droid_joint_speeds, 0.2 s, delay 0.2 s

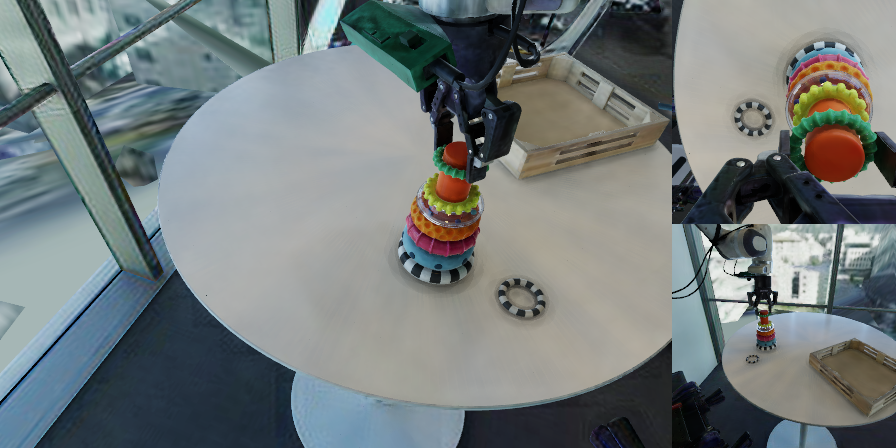R joints 22 21 -3 -106 -2 120 118, 573 180 182, -10 -9 -99, 99 -13 -9, 63. Camera 285 501 500, 61 -34 -72, -49 -87 0

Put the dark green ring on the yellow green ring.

[-0.01, 0.03, 0.00, -0.02, 0.03, 0.05, -0.01, 0.74]
